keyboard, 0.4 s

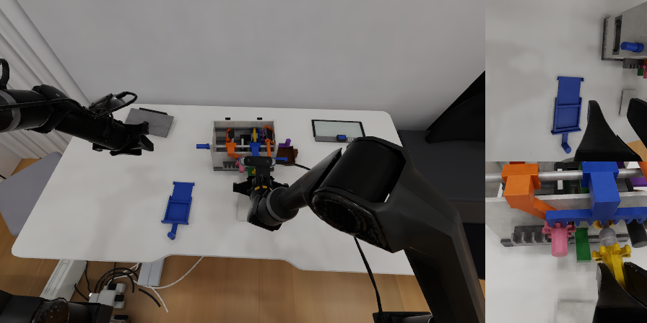R 47 609 336, 0 67 74, 100 1 -1, 17. L -247 479 352, 37 89 27, 92 -39 4, 31. Camera 684, 0 84 54, 100 0 0

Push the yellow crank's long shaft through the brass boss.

R> w10 x17 L> x1
